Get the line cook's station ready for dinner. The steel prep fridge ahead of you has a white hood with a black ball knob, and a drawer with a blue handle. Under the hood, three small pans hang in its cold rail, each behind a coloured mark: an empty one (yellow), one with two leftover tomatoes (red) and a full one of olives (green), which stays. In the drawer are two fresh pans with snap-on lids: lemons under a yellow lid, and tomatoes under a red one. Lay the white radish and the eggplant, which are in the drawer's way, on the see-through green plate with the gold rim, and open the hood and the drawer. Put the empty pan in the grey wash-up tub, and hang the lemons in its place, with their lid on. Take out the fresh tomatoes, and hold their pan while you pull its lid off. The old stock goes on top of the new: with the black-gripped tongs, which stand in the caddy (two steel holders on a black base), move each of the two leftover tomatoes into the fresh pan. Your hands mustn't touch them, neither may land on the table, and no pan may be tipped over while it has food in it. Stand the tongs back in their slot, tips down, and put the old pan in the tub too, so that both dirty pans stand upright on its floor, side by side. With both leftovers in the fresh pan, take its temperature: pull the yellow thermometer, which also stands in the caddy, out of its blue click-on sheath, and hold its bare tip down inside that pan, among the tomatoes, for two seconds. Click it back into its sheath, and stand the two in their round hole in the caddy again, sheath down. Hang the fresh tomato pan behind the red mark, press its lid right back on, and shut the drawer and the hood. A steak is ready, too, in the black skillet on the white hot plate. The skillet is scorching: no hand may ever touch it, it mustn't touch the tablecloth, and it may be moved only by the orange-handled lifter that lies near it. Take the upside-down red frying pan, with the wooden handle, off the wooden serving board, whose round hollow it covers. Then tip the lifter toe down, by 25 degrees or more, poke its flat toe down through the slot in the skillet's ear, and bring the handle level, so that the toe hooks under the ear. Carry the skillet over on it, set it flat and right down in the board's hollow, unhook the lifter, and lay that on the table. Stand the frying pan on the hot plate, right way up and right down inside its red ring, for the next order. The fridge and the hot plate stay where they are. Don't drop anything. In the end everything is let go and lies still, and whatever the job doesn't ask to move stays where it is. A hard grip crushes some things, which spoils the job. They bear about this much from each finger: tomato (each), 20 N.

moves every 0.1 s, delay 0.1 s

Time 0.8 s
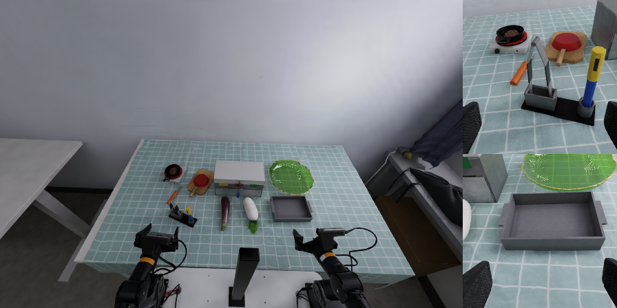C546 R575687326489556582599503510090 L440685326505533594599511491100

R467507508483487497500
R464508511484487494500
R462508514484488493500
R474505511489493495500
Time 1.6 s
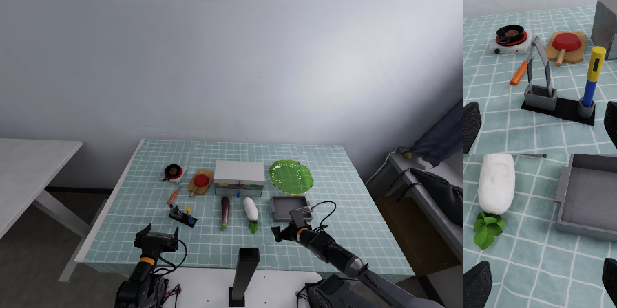C546 R554693333479581555596505529090 L440685326505533594599511491100

R468506522493497494500
R470506522494498495500
R470505524496500495500
R469505526498501496500
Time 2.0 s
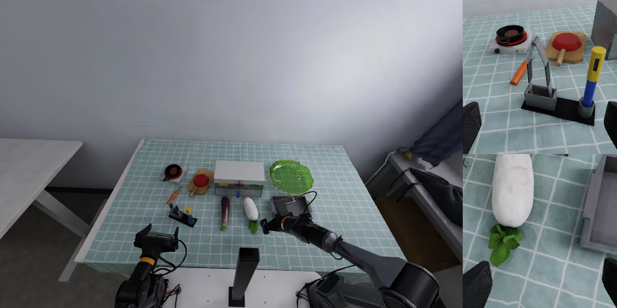C546 R544696340482586547595502531090 L440685326505533594599511491100

R472505525499502496500
R475504523501502497500
R478503520501502497500
R481503518
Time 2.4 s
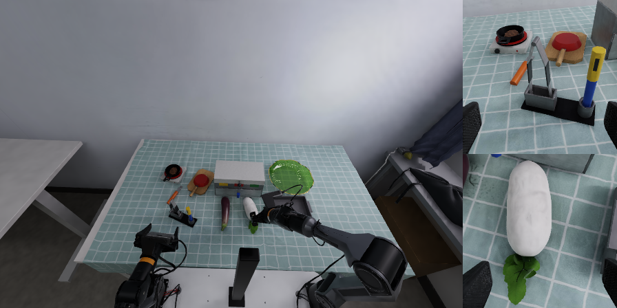C546 R535698347486587547596500528090 L440685326505533594599511491100

R484502515501501498500
R488502512
R490501510502501498500
R493501508
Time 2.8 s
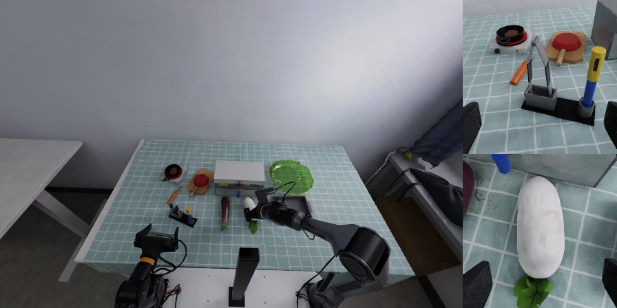C546 R531699352487587548596499527090 L440685326505533594599511491100

R496503507
R498505506
R498506507
R497506508
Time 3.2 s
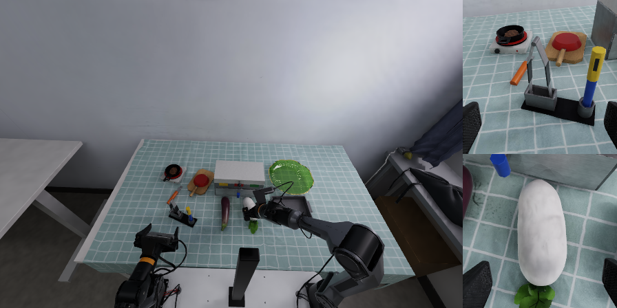C546 R531701353489587548597498526090 L440685326505533594599511491100

R496504507
R497501507
R498499506
R499498506
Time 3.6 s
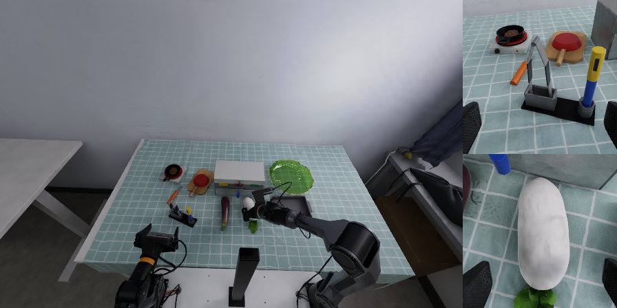C546 R530702353489587548596498527090 L440685326505533594599511491100

R499498505
R499498505
R499499504
R499499503
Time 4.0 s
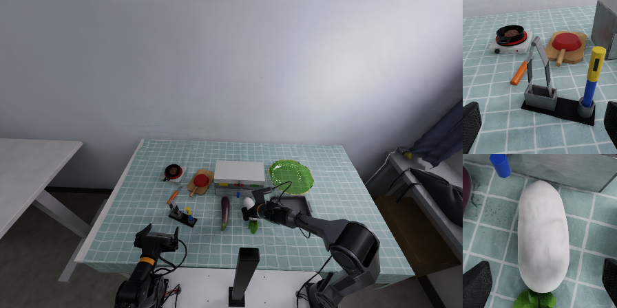C546 R530702354489587549596497527090 L440685326505533594599511491100

hold
hold
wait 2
R498513506
R496522511
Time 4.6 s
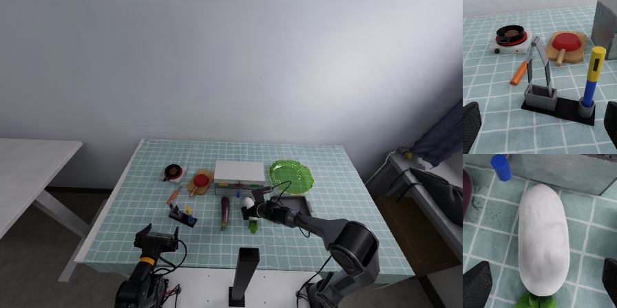C546 R530703355489587549596497527090 L440685326505533594599511491100

R495526514
R495522513
R495517511500500501500
R496513508
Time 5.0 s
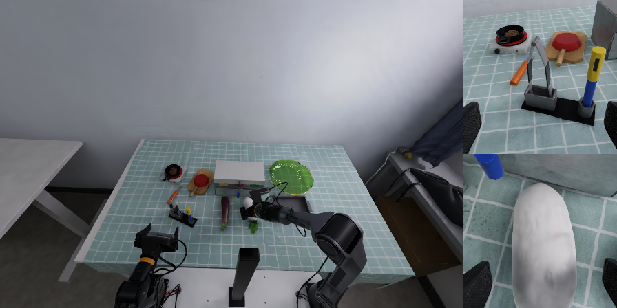C546 R528711359489587549596497527090 L440685326505533594599511491100

R497511507
R498507505
R498506504
R498506504
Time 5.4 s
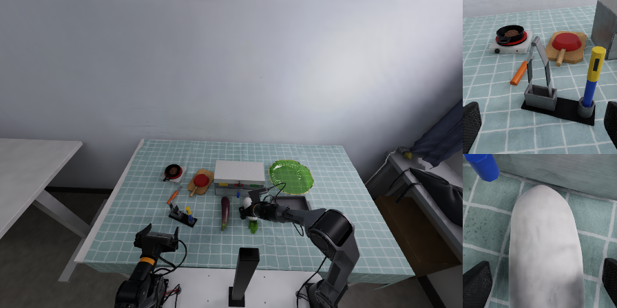C546 R528714361489587548596497527090 L440685326505533594599511491100

R498507504
R498506503
R499505502
R499503502
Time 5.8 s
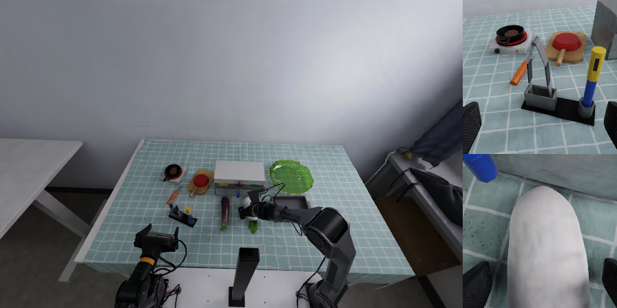C546 R527717362489587548596497527090 L440685326505533594599511491100

R499502502
hold
hold
hold
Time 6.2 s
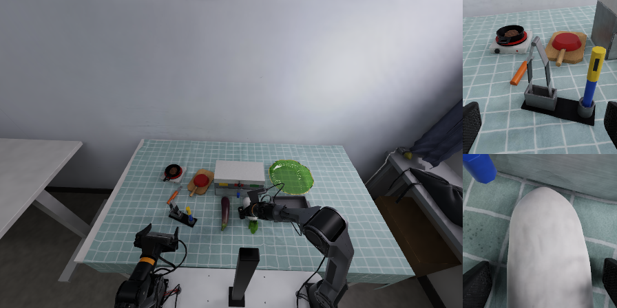C546 R527717363489587549596497527090 L440685326505533594599511491100

R500500500500500501494
R500500500500500501494
R501500499500500500487
R501500499500500500487
R501500499499500500487
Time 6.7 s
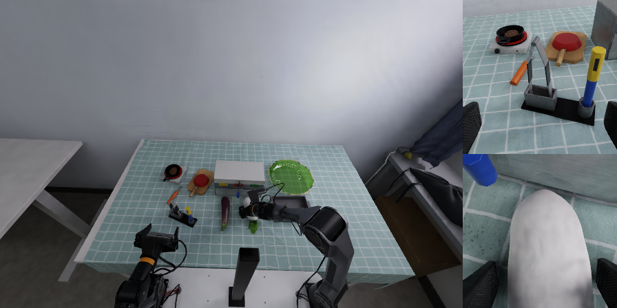C546 R527717363488586549596498527073 L440685326505533594599511491100

R501500499499500500487
R501500499500500500487
R501500499500500500487
R500500499500500500487
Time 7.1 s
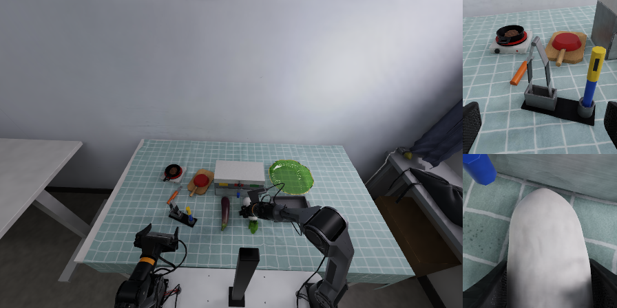C546 R527717363488587549596498527054 L440685326505533594599511491100

R500500499500499500487
R500500499500500500487
R501500499500500500494
R500500499500500500494
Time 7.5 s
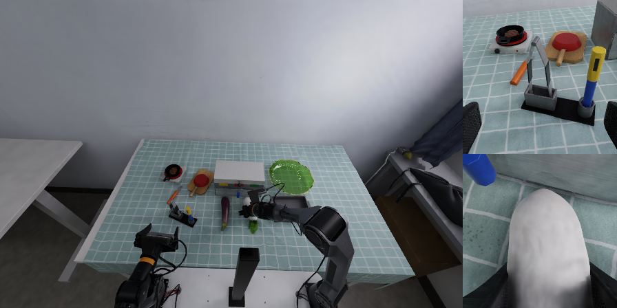C546 R527717363488587549596498527049 L440685326505533594599511491100

R500500499500500500494
R500500499500500500504
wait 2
R501485499 L504498502495502499494
R502470499 L508495504490504499494
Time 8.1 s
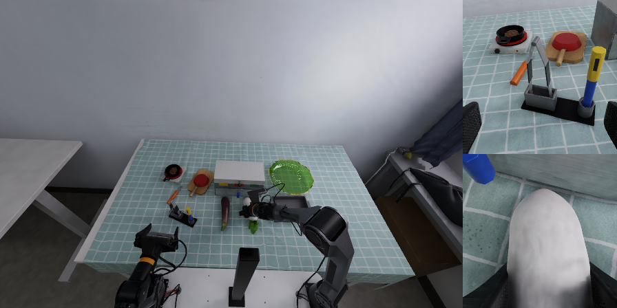C546 R527716363487586549596498528049 L440686326505534594599510490097

R503462499500501500500 L511492506488505498487
R515469492 L517485511488507498487
R525479486500503500500 L523483515488509498487
R528488484 L524483516490509499487
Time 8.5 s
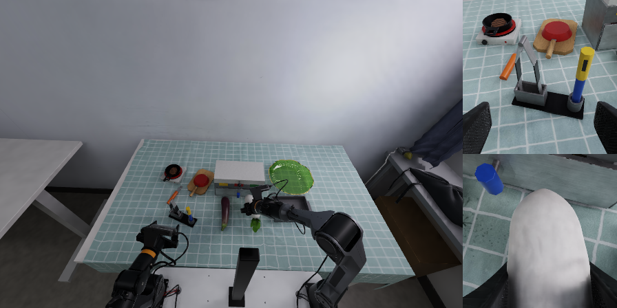C546 R530706360487586549596499526049 L445682328512547587598509482079

R533491484499503499500 L529483518491509499487
R535489484499503499500 L533484519490509499487
R536487485500504499500 L534484520491509499487
R538488494500505499500 L535487521491507500487
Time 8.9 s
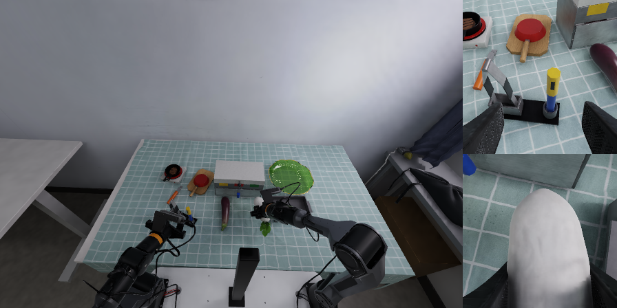C546 R541703354490587549597498523049 L455676333522556580595505470058

R540489503500505499500 L536491522490508501487
R539490508499504500500 L536493522490507501487
R535494516499504500500 L536495522492506502491
R531496525499504500500 L539498521492505501500
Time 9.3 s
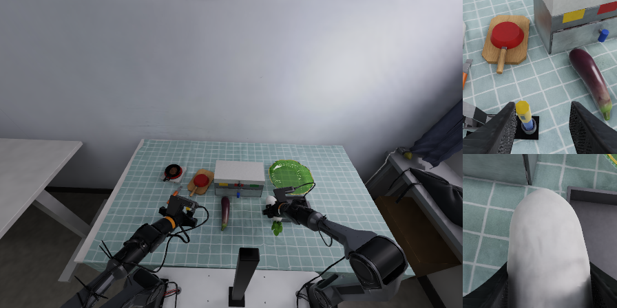C546 R555700355493587549598498517049 L466673340528564571592504461040

R527497531500503500500 L537499521493504501500
R523497537501503500500 L537499522495502502500
R521499539 L537500522496502502500
R520499540501503500500 L536500522497500501500
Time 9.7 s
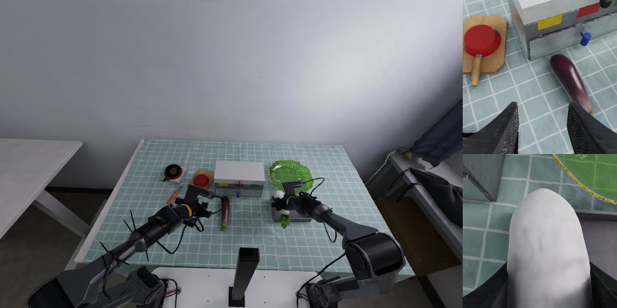C546 R564699365496587549599497514049 L479674347528570565590503457039

R520498541 L536500522
R520499542501503501500 L537500523
R521499540500503501500 L537500522
R521500539500504501500 L537501522500498500500
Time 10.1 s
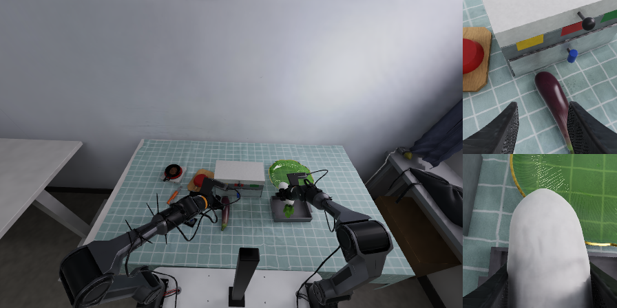C546 R572699377497587550599497511050 L491674354528571564590503457039

R522500539500503501500 L537502522501498500500
R521500539500503501500 L536502522501497500500
R522500539500503501500 L536502522502497500500
R522500539500503501500 L536503522502497499500
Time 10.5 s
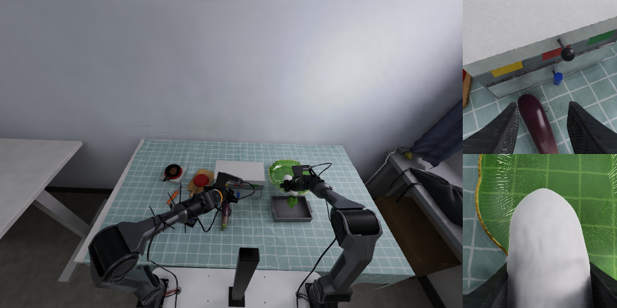C546 R580700389499587550600497507050 L503675362526571566591503460039

R521500538500503501500 L536503522502497499500
R521499539500503501500 L524505517
R522499539500503501500 L513507513
R522500538500503501500 L506508510
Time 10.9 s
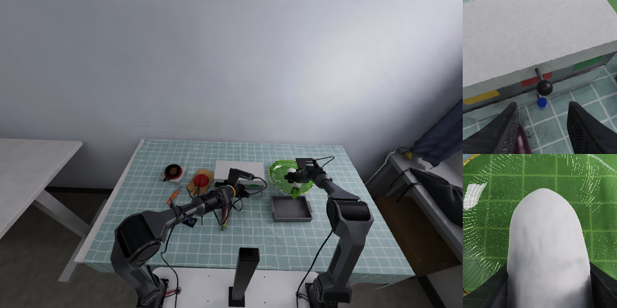C546 R588700402501587550600497503050 L512678367525569567592503462039

R522500538500503501500 L504504507
R522500538500503501500 L503501505
R521499537500503501500 L503498504
R514503524 L503497503
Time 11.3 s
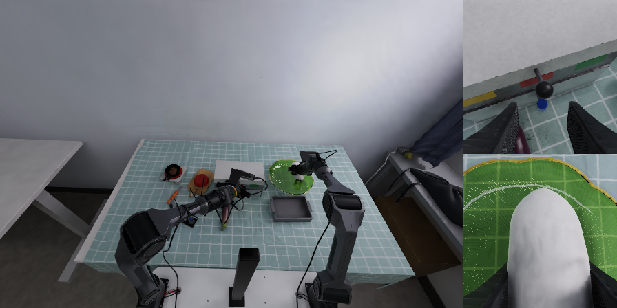C546 R596701414503587550600497499049 L512679368524570567592504462039

R506508512 L503497503
R500516505 L504497503
R498520505 L503498502
R498521505 L502499501
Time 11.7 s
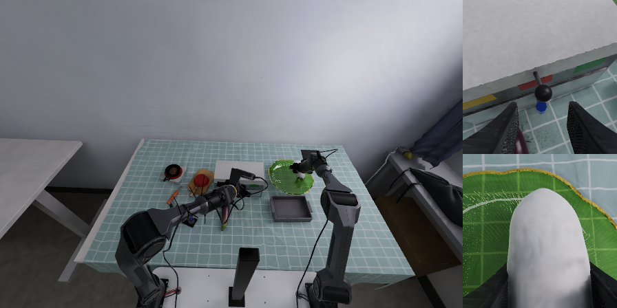C546 R598705416503587549600497498049 L513679369525569567592504462039

R497517504
R497515503
R497512504
R497511504
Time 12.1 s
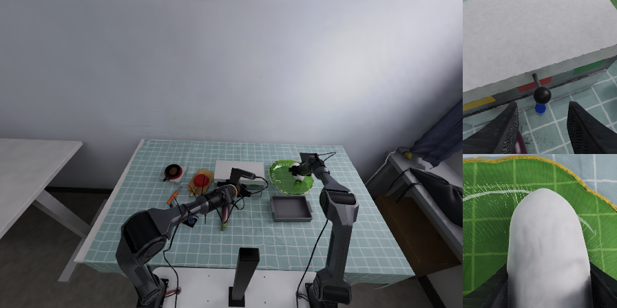C546 R598710416503587549600497498049 L513679369525569568592504462039

R497511503
R497509503
R497509503
R497509503
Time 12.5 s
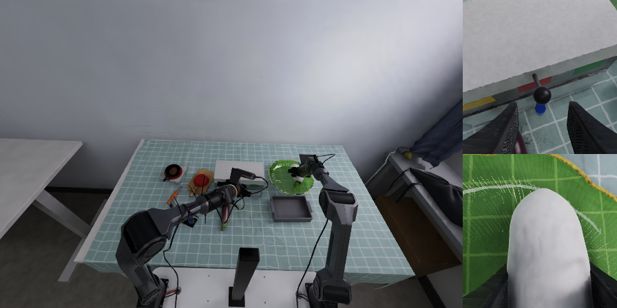C546 R598712416503587549600497498049 L513679369525569568592504462039

R497507503
R497506503
R497505503
R497504503
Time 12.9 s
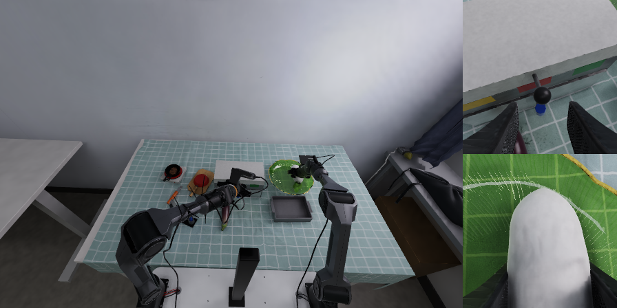C546 R598713416503587549600497498049 L513679369525569568592504462039

R497504503
R497503502
R497503502
R497502502
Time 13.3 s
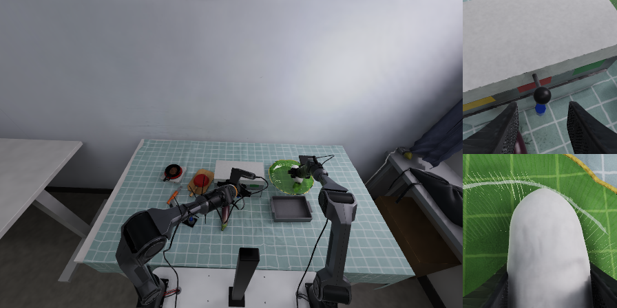C546 R597714416503587550600498498049 L513679369525569568592504462039

R498501502
hold
hold
R499498501
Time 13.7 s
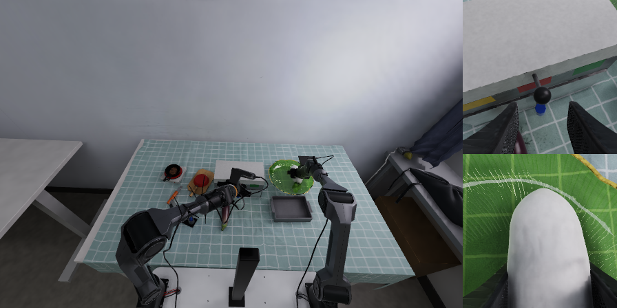C546 R597715416502587549600498498049 L513679369525569568592504462039

R500498501
R500498501
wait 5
R500499501501500500519
R500499501501500500519
R500499500500500500510
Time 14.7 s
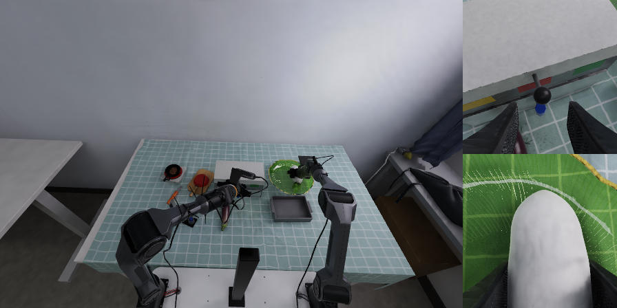C546 R597715417502587550600498498067 L513679369525569568592504462039

hold
hold
hold
R501489492 L502507507
R501479486 L504513512
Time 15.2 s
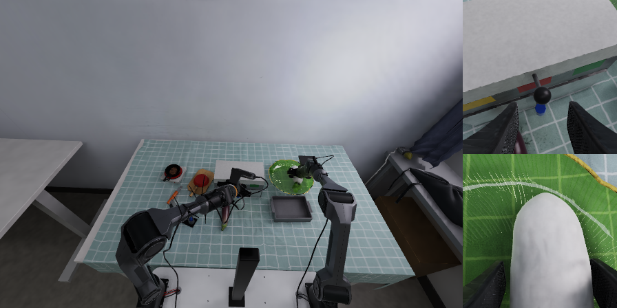C546 R597714417502586550600498498067 L514679369525569568592504462039

R501476483 L505515514
R501478484 L504512511
R502483485 L503507507
R503488486 L502503505
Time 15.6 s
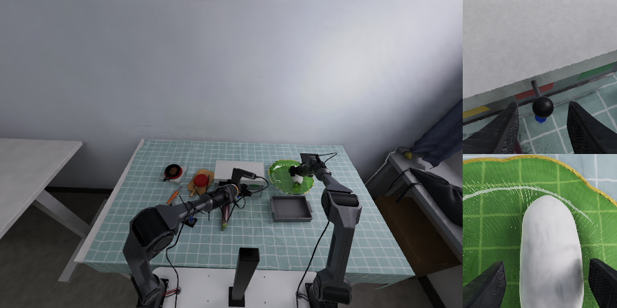C546 R596705413502586551600498499067 L515684373525570567592504462039

R503491487 L502502504
R504493489 L501501503
R504494490 L501501503
R504494490 L501501502
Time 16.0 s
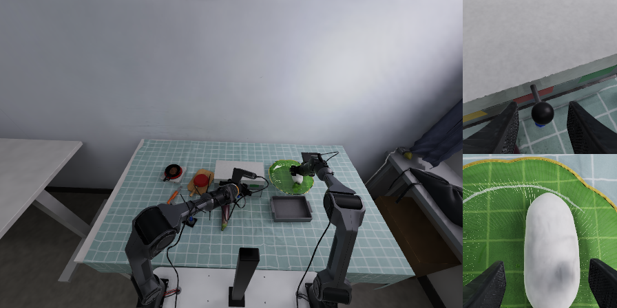C546 R596702411502586551600498499067 L515685374525570567592504462039

R504495491 L501501502
R505498492 L501502503
R505500494 L501503504
R505502494 L501502503
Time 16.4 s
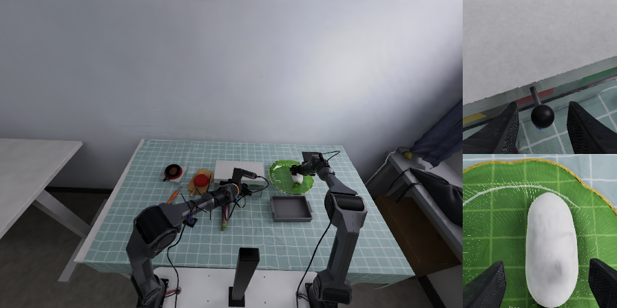C546 R596700410502586551600498499067 L516686375525569567592504462039

R505502494
R505502495
R504501496
R502500498 L500500500501500500494
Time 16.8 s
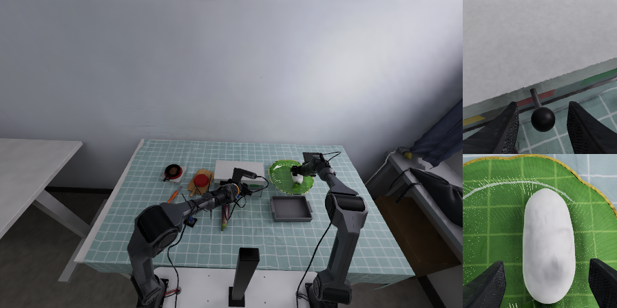C546 R597701409502587550600498498067 L516686375525569567592504462039

L500500500501500500494
L500500500500500500487
L500501499500500500487
L500502499500500500487
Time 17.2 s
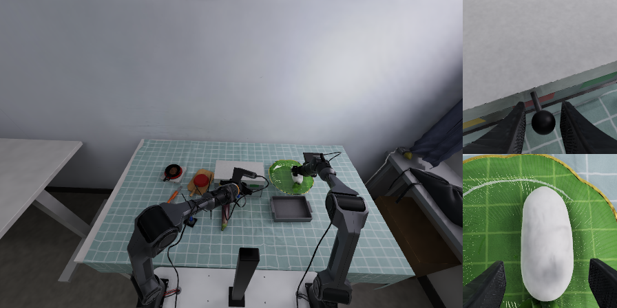C546 R597701409502587550600498498067 L516685376525569568592504462022

L500502499499500500488
L499501499499500500490
L499501499500500501494
L500501499500500500494
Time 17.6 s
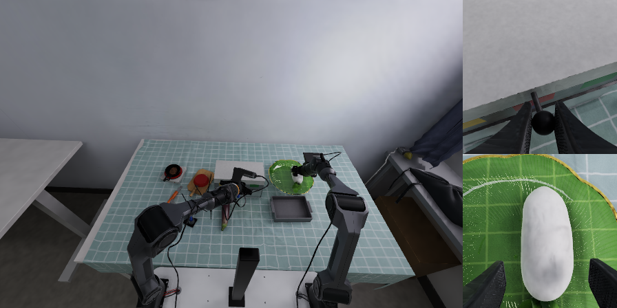C546 R597701409502587550600498498067 L516685376525569568593504462018

L500502499499500500494
hold
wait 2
R490497489500500500512 L500495500501500500490
R479495479500499500512 L501489501503501500490
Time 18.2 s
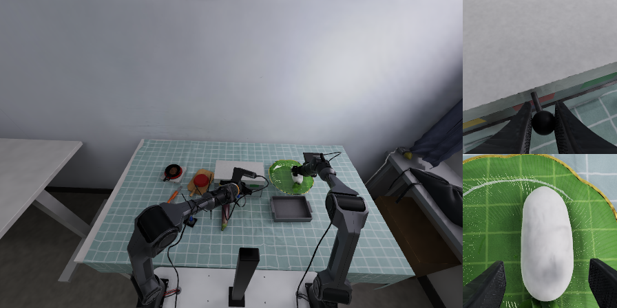C546 R597701408502587549600499498073 L516685376525569568593504462018

R470492473501499500506 L501483502504501500490
R473492481 L501483502504500500490
R474492482 L500475505506500500490
R473492479 L500467508508500499490
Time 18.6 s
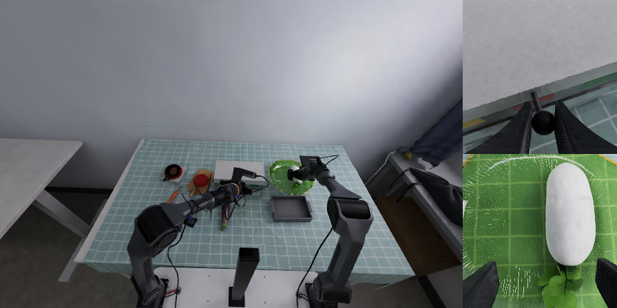C546 R588698399501587549600499500079 L516685376525569568593504462018

R470491474501499500500 L499460511510500500490
R476493481 L499463510509500500490
R476492481 L499463513509500500490
R474492478 L499463515509500500490
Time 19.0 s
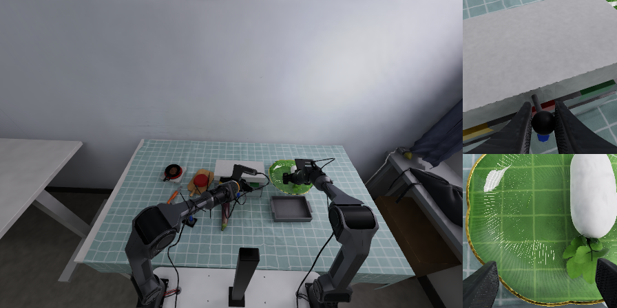C546 R580695391501587549600499500079 L516679378525565572593505463018

R471491473 L500461517510500499490
R476493481 L500466515509500499490
R476494481 L500467517509500499490
R473494478 L500467520509501500490
